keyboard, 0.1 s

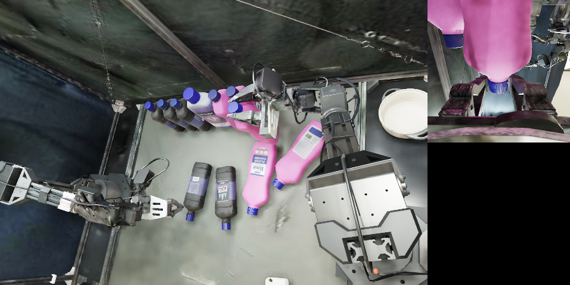R -278 554 307, -99 -6 14, -14 1 -99, 30. L -583 726 114, 11 97 21, -99 9 10, 53. Camera 823, -48 81 34, 86 51 0

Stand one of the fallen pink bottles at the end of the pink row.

R> d3 f2 w4 x30 L> d1 f3 s3 i1 e1
